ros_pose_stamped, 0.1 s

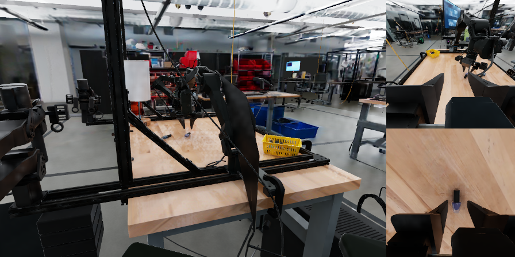R -46 10 51, 7 6 -100, 81 -58 2, 36. L 53 210 215, -1 -97 -25, -100 1 0, 45. Camera -321 -1032 351, 27 92 -27, 96 -28 0
right_pose: {position: {x: -0.0461, y: 0.0103, z: 0.0511}, orientation: {x: -0.888, y: -0.457, z: -0.047, w: 0.012}}
right_gripper: {position: 0.0364}
left_pose: {position: {x: 0.0527, y: 0.2104, z: 0.2150}, orientation: {x: 0.557, y: -0.562, z: 0.429, w: 0.436}}
left_gripper: {position: 0.0452}

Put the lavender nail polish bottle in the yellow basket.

right_pose: {position: {x: -0.0456, y: 0.0131, z: 0.0250}, orientation: {x: -0.886, y: -0.461, z: -0.047, w: 0.012}}
right_gripper: {position: 0.0383}
left_pose: {position: {x: 0.0528, y: 0.2104, z: 0.2152}, orientation: {x: 0.556, y: -0.562, z: 0.429, w: 0.436}}
left_gripper: {position: 0.0460}
